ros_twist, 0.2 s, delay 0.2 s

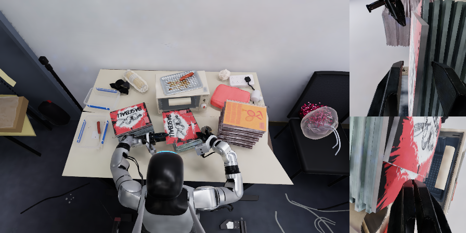R 330 -131 133, 62 64 -46, 33 32 89, 0. L 319 27 109, 16 -99 -1, -1 1 -100, 31. Camera -113 -44 1037, 51 3 -86, 4 -100 -2

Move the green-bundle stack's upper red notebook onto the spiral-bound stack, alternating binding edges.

right_twist: {linear: {x: 0.000, y: -0.002, z: 0.001}, angular: {x: 0.02, y: 0.00, z: -0.03}}
right_gripper: {position: 0.000}
left_twist: {linear: {x: 0.000, y: 0.000, z: 0.000}, angular: {x: 0.00, y: 0.00, z: 0.00}}
left_gripper: {position: 0.028}
